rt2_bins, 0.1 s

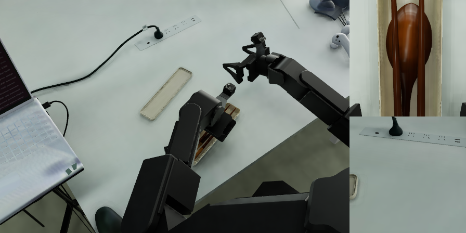R 451 -236 94, 94 -2 -33, -2 -100 2, 99. L 361 -13 45, 0 -35 -94, -100 -4 1, 75. Camera 118 431 814, 37 -42 -83, -74 -67 1

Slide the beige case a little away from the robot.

0 128 128 128 128 128 128 2 128 128 128 128 128 128 61
